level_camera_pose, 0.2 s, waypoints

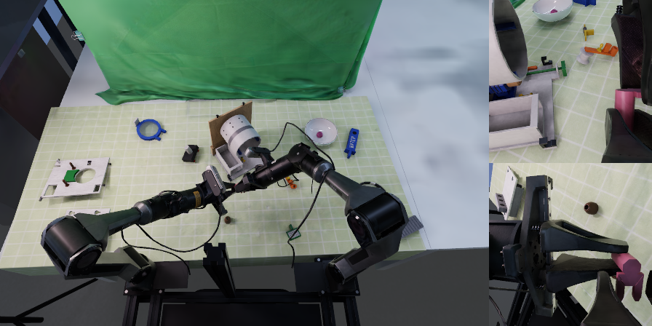R -1 795 361, -72 68 -9, 61 70 38, 34. L -34 812 365, 75 50 43, 42 14 -90, 13. Camera 934, 0 87 49, 100 0 0
R500699340428568491561570538034 L491703341575550543542514410013

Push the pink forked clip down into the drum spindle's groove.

R500699340428568491561569538034 L491703341575550543542514410001
